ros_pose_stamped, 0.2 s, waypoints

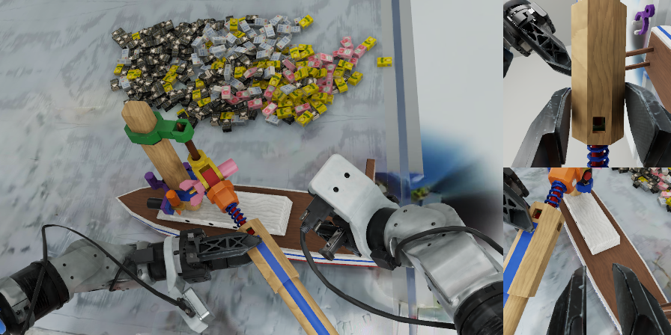R 289 -121 171, 43 71 -56, 86 -52 -1, 17. L 262 -40 142, 23 -97 -7, 18 11 -98, 36. Camera 0 -198 717, 53 25 -81, 14 -97 -21
right_pose: {position: {x: 0.2887, y: -0.1209, z: 0.1713}, orientation: {x: -0.769, y: -0.432, z: -0.408, w: 0.234}}
right_gripper: {position: 0.0173}
left_pose: {position: {x: 0.2616, y: -0.0401, z: 0.1416}, orientation: {x: -0.013, y: 0.730, z: -0.667, w: 0.147}}
left_gripper: {position: 0.0359}

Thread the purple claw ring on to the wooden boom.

right_pose: {position: {x: 0.2886, y: -0.1208, z: 0.1714}, orientation: {x: -0.769, y: -0.431, z: -0.411, w: 0.231}}
right_gripper: {position: 0.0175}
left_pose: {position: {x: 0.2708, y: -0.0329, z: 0.1436}, orientation: {x: -0.016, y: 0.733, z: -0.663, w: 0.153}}
left_gripper: {position: 0.0000}
